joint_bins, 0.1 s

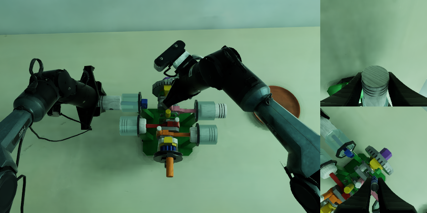R joints 33 111 -95 7 56 -14, 392 -32 196, 30 30 -90, 70 -72 0, 10. L joints -10 105 -71 -17 43 -86, 394 179 121, 27 -26 -93, 96 -3 29, 40. Camera 18 12 855, 44 0 -90, -2 -100 -1

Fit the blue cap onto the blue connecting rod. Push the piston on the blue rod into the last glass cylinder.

128 128 128 128 128 128 0 127 129 127 130 129 124 0
